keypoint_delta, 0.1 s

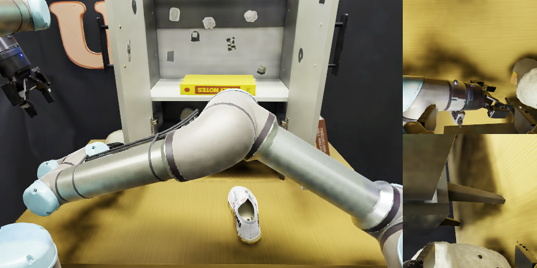R -278 494 896, 41 37 84, -16 93 -33, 88. L -455 243 771, 34 94 8, 6 -10 99, 87. Camera 591, -1 40 92, 100 2 0

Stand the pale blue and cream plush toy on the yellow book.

R501502501500504499501495502 L499503506503498504502499495
